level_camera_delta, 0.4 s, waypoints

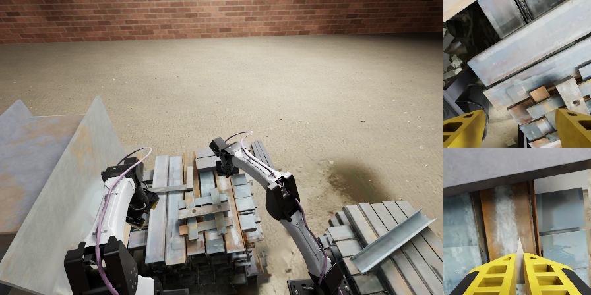R 17 779 595, -3 94 35, 100 1 6, 5. L -271 685 334, 1 100 0, 33 0 94, 59. Camera 858, -1 71 70, 100 1 0

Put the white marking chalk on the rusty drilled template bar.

R485486455497464497495 L500500500500501500501
